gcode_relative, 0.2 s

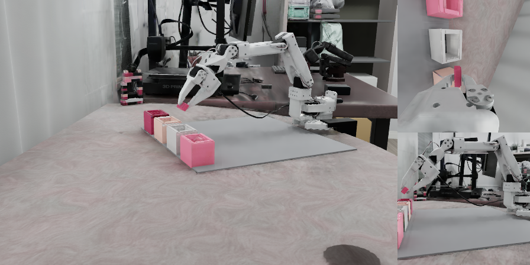R 354 9 105, 68 0 -74, 74 4 68, 10. Camera 684 882 271, -38 -89 -25, -92 39 0

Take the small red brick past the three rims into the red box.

G91 G1 X0.1 Y-21.7 Z-6.6 A0.0 B-0.4 C-3.6 S0.0
